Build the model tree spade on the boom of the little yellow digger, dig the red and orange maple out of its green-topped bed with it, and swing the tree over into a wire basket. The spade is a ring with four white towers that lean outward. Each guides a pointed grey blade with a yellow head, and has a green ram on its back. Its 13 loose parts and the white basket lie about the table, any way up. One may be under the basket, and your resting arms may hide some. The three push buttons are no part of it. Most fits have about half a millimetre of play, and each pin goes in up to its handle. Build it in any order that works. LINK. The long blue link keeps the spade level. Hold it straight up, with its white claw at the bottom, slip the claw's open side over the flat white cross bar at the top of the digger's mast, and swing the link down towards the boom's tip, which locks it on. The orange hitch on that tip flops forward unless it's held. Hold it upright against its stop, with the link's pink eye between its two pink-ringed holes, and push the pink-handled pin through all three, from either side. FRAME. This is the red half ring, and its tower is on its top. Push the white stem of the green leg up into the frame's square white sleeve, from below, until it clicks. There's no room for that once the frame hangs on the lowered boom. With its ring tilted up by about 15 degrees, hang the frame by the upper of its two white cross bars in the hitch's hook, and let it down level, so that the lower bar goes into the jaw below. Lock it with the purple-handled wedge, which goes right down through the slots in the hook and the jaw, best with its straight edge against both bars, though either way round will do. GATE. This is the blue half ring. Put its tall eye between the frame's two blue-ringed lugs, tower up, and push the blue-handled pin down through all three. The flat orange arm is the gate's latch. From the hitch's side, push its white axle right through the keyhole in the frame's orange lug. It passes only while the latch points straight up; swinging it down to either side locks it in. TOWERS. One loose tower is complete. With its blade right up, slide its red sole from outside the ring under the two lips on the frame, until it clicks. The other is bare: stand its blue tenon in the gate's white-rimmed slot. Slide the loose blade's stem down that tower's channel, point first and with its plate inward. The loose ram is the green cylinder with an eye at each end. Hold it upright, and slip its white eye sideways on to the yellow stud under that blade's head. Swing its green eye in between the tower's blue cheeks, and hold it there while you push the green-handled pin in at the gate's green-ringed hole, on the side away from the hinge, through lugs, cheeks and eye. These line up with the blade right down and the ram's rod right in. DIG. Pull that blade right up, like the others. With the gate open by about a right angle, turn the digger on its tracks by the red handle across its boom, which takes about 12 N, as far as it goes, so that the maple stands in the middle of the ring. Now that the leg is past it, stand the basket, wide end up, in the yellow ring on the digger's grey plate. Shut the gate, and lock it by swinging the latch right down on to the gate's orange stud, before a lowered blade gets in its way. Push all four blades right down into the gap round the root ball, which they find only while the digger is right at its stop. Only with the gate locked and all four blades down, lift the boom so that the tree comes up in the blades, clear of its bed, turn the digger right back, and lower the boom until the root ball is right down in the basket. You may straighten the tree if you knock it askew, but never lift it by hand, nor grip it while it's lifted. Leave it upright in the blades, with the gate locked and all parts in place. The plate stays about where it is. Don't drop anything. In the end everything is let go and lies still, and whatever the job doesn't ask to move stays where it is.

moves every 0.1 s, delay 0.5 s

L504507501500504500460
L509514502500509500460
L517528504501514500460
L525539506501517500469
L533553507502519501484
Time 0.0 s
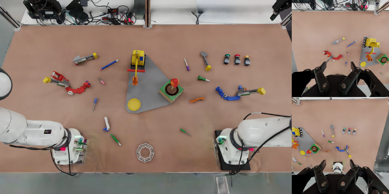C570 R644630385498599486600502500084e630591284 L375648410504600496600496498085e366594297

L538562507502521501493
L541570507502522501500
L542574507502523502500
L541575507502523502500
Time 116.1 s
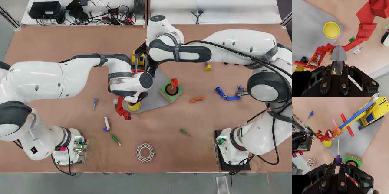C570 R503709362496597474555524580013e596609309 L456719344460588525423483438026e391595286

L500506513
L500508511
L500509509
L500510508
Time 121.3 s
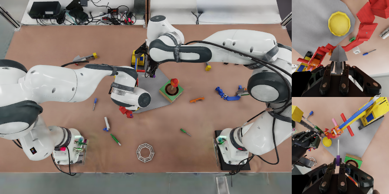C570 R503709362496597474555524580013e596608309 L457730348464580548422502437038e396598288

L500497501
L500497500
L500497500
L500497500
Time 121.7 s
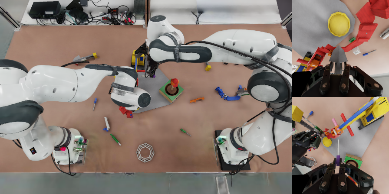C570 R503709362496597474555524580013e596608309 L456730348464580548422502437038e396598288

L500497500
L500497500
L500498500
hold
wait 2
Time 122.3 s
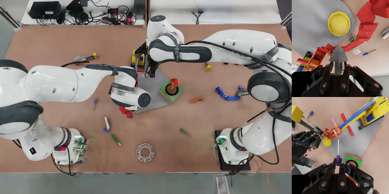C570 R503709362496597474555524580013e596608309 L456730348464580548422503437038e396598288

hold
L502494495
L505487491
L509478486
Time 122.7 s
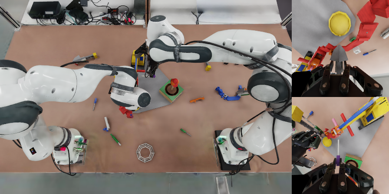C570 R503709362496597474555524580013e596608309 L457729348464580548422503437038e396597288

L511470481
L503466475499497501500
L493464471498495501500
L478462469498491500500
L466460468498489500500
L450460479498485499500
L439461489497482499500
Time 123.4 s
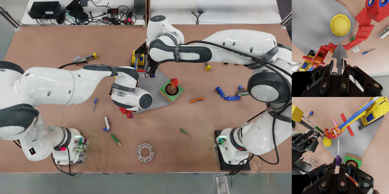C570 R503709362496597474555524580013e596608309 L459723345464579549422504437038e393596285

L430469509497478498500
L425477526497476497500
L425488543497474497500
L427497551496474497500
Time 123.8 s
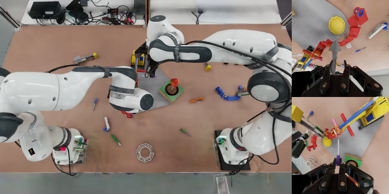C570 R503709362496597474555524580013e596608309 L453711338458579545429503429038e385593279

L434505556496475497500
L440511558496476498500
R499499500502496498490 L449515563497477498500
R498498501503492497490 L456519569498478498500
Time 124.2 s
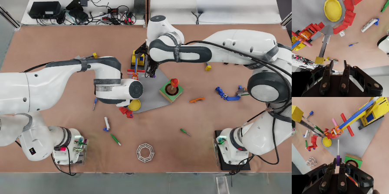C570 R503709362496597474555524580013e596608309 L433702345451580535447505415038e374591275

R495496501506485493490 L462524576498479499500
R493494500507479491490 L465529580498479499500
R487490500509472487490 L468535583498479500500
R481488501510466484490 L471539584498479500500
